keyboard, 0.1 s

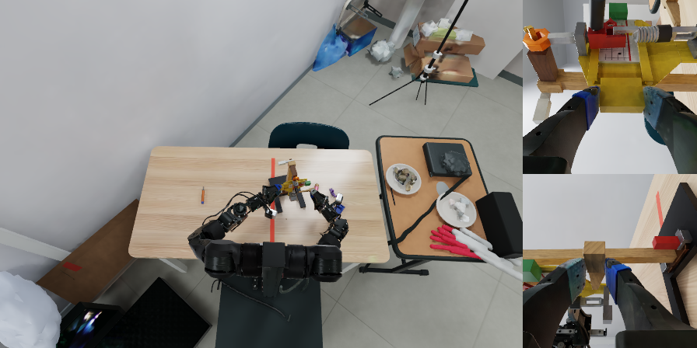R 225 1191 525, -54 1 84, 1 100 -1, 15. L 76 1118 506, 85 3 53, -2 100 -2, 34. Camera 1328, 0 89 46, 100 0 0

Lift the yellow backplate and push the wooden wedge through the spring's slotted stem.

R> x15 L> x34
